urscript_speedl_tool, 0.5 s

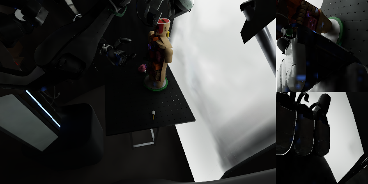R 86 191 596, -27 14 95, -93 -29 -22, 86, tips 45 137 77, 52 25 83, 28 80 14, 41 79 -2, 54 79 -14. L -44 424 677, 94 -26 23, 35 78 -52, 54, tips 37 -114 76, 38 -35 79, 23 -73 15, 37 -72 0, 52 -72 -12. Camera 630, -1 76 65, 100 2 0

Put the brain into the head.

speedl(in_tool([0.006, 0.071, 0.030, -0.08, -0.45, 0.50]), a=5) # right
rq_move(32) # right
set_thumb([0.000, 0.000, 0.000]) # right
set_index([0.000, 0.000, 0.000]) # right
set_middle([0.000, 0.000, 0.000]) # right
set_ring([0.000, 0.000, 0.000]) # right
set_little([0.000, 0.000, 0.000]) # right
speedl(in_tool([-0.041, 0.060, -0.095, -0.53, -0.39, -0.03]), a=5) # left
rq_move(98) # left
set_thumb([0.000, -0.002, 0.000]) # left
set_index([0.000, 0.002, 0.000]) # left
set_middle([0.000, 0.000, 0.000]) # left
set_ring([0.000, 0.000, 0.000]) # left
set_little([0.000, 0.000, 0.000]) # left
